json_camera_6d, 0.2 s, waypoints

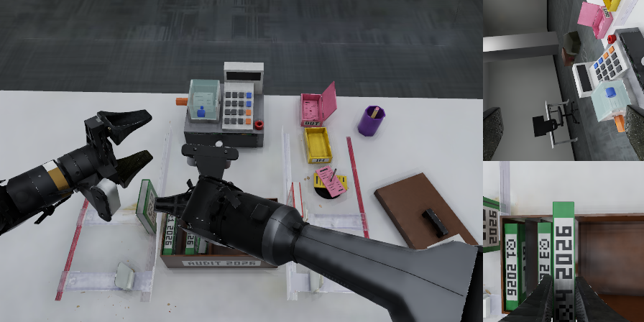R -61 89 582, -16 26 95, 99 9 14, 16. L -164 -36 562, 72 -46 52, -18 61 78, 92. Camera 692, 0 -54 -84
{"right": {"position": [-0.061, 0.089, 0.582], "rotation": [0.045, -0.963, 0.266, 0.986, 0.086, 0.144], "gripper": 0.016}, "left": {"position": [-0.164, -0.036, 0.562], "rotation": [0.674, 0.648, -0.355, -0.175, 0.607, 0.775], "gripper": 0.092}}

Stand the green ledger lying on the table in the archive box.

{"right": {"position": [-0.062, 0.083, 0.586], "rotation": [0.052, -0.965, 0.258, 0.985, 0.092, 0.148], "gripper": 0.001}, "left": {"position": [-0.164, -0.036, 0.562], "rotation": [0.674, 0.648, -0.355, -0.176, 0.607, 0.775], "gripper": 0.092}}
